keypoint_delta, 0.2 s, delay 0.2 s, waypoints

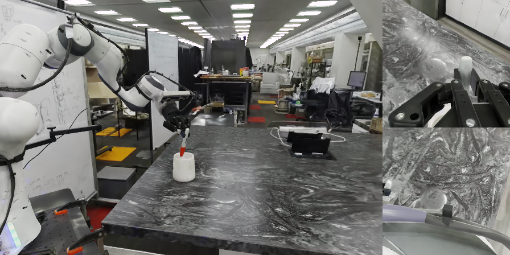R -25 301 988, 47 47 -75, -83 -4 -55, 19. Camera 514, 0 27 96, 100 0 0

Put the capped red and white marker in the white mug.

R498549519488498492519501513
